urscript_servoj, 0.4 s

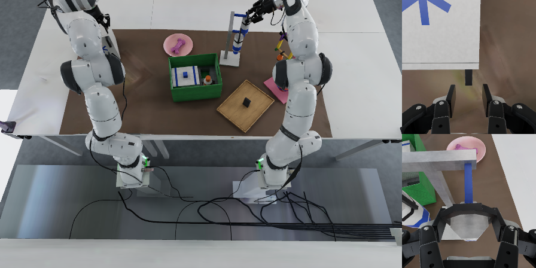R joints 13 31 -22 -70 61 97 -95, 736 -240 288, 9 74 -67, 99 -15 -3, 62. L joints -14 22 29 -79 -12 98 1, 649 564 257, 0 -2 -100, 32 -95 2, 38. Camera -310 20 1193, 36 -1 -93, 1 -100 1
servoj([0.2238, 0.5447, -0.3885, -1.2278, 1.0565, 1.6916, -1.6597]) # right
rq_move(77) # right
servoj([-0.2396, 0.3797, 0.5125, -1.3758, -0.2093, 1.7178, 0.0107]) # left
rq_move(145) # left

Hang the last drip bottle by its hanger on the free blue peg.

servoj([0.2614, 0.5520, -0.3751, -1.2225, 1.0526, 1.7423, -1.6192]) # right
rq_move(192) # right
rq_move(146) # left
